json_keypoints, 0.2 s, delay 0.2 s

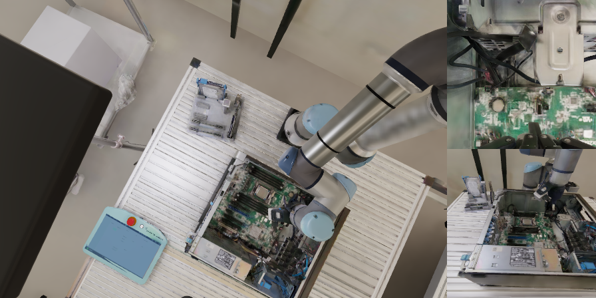R 331 54 94, 1 0 -100, 100 -6 1, 0. Camera 290 -248 1028, -7 -2 -100, -42 91 1
{"arm": {"points": [330.5, 54.0, 213.7, 321.2, 54.6, 93.6, 341.4, 53.3, 93.7]}}

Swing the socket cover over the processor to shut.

{"arm": {"points": [327.7, 17.2, 225.2, 318.4, 18.0, 105.1, 338.4, 16.7, 105.2]}}
